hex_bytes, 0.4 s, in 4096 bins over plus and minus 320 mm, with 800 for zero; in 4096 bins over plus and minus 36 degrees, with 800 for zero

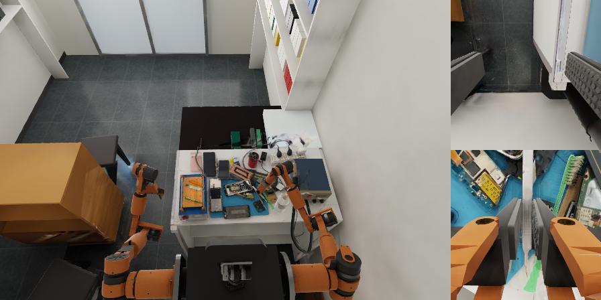R 234 1394 618, -11 99 9, 77 3 64, 10. L -370 1276 531, 0 100 1, 100 0 3, 72. Camera 1437, 1 83 55, 100 -2 0

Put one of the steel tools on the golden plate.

B5C44C7029009B04FBE86800800800800800800013
